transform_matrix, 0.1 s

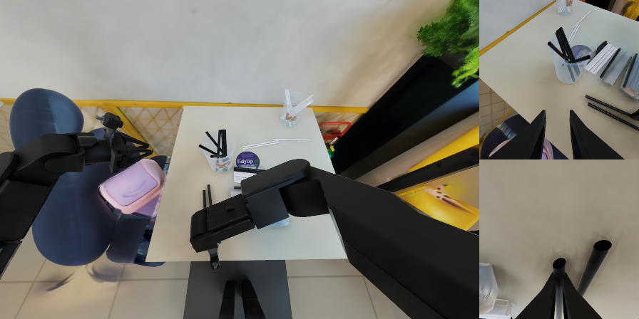R 285 109 17, 27 4 -96, -21 98 -2, 6. L 470 292 270, 48 -62 -62, -79 -61 -1, 25. Base. Camera 219 25 654, 50 -2 -87, 0 -100 3
right matrix: -0.939 -0.211 0.270 0.285 -0.209 0.977 0.039 0.109 -0.272 -0.020 -0.962 0.017; gripper: 0.006
left matrix: 0.372 -0.794 0.481 0.470 -0.494 -0.608 -0.621 0.292 0.786 -0.007 -0.619 0.270; gripper: 0.025
base: 0.000 0.000 0.000

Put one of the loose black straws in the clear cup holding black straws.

right matrix: -0.942 -0.208 0.264 0.285 -0.211 0.977 0.017 0.106 -0.262 -0.040 -0.964 0.046; gripper: 0.000
left matrix: 0.371 -0.794 0.481 0.470 -0.496 -0.608 -0.620 0.292 0.785 -0.008 -0.619 0.270; gripper: 0.026
